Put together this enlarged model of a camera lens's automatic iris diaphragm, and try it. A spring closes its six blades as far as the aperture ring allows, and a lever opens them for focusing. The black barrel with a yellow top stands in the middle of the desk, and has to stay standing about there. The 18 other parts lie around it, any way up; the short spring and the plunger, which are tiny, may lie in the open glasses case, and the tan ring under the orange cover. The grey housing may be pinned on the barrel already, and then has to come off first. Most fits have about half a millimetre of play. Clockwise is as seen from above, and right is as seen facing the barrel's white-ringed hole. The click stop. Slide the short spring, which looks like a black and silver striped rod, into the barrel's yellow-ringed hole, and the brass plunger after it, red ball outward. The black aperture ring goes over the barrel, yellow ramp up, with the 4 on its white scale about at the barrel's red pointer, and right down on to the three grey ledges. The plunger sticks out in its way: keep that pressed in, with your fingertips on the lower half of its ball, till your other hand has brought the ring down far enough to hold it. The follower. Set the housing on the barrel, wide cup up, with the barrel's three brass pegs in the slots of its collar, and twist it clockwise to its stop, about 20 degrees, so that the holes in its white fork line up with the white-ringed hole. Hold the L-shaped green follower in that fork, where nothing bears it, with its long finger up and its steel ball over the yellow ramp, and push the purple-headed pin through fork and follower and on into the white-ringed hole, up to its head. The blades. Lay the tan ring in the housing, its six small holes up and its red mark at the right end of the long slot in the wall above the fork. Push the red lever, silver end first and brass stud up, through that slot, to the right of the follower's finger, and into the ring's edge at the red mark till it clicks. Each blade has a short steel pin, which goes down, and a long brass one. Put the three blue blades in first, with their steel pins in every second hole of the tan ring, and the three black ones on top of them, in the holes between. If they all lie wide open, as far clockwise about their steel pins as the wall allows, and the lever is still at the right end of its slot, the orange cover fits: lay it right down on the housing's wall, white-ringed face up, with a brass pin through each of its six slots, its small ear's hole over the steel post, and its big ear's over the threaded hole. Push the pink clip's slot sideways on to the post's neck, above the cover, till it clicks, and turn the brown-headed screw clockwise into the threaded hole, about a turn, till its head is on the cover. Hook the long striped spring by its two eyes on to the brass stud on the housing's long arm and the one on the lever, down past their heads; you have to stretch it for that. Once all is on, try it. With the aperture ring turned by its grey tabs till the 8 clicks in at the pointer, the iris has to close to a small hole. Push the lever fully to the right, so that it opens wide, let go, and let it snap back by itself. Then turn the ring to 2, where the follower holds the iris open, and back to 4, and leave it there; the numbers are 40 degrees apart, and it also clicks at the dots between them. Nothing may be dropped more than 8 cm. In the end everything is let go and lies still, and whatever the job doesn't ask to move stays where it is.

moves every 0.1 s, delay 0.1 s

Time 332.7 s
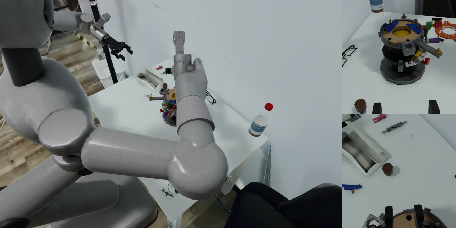C551 R501653434492566575600503508023e511604305 L446659470579531447444500417050e335607464

R487521519495503499500
R478526523494502500500
R485517514496500500500
R486518513497501500500
R485523517496503499500
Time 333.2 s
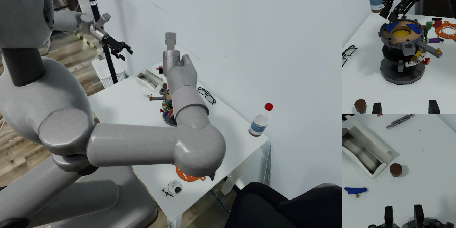C551 R495661442496571570600502504023e512607317 L446659470579531447444500417050e335607464

R477529520494502500500
R484518512496500500500
R486519511497500500500
R486525514496502500500
R478531516495502500500
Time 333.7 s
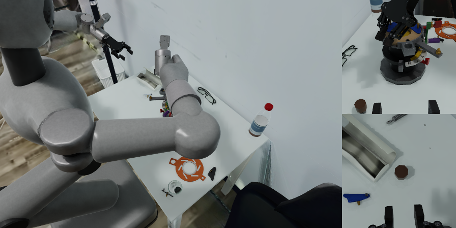C551 R489671450499576565600501500023e510610329 L446659470579531447444500417050e335607464

R485520510497501500500
R485521508497501500500
R486527510496502500500
R478534511496501500500
R486521507
